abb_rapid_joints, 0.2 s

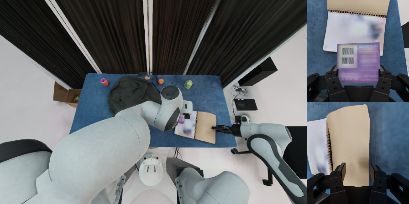R joints 45 -72 -106 -144 -53 121 -44, 317 -439 48, 14 56 -81, -18 -79 -58, 45. L joints -32 7 -13 -136 -22 150 25, 367 -146 145, -4 -27 -96, -99 10 2, 58. Camera 187 1 848, 36 0 -93, 4 -100 1
T_ROB_R: MoveAbsJ [44.8,-72.0,-106.3,-144.0,-52.6,121.5,-44.0], vmax, fine, tool0;
T_ROB_R: g_MoveTo 45.0;
T_ROB_L: MoveAbsJ [-32.0,7.2,-12.7,-136.0,-22.5,150.2,25.0], vmax, fine, tool0;
T_ROB_L: g_MoveTo 58.2;

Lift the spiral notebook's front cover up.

T_ROB_R: MoveAbsJ [48.2,-74.0,-108.8,-141.7,-52.1,121.4,-44.8], vmax, fine, tool0;
T_ROB_R: g_MoveTo 45.1;
T_ROB_L: MoveAbsJ [-34.9,14.8,-12.5,-131.7,-18.9,154.8,19.7], vmax, fine, tool0;
T_ROB_L: g_MoveTo 18.4;
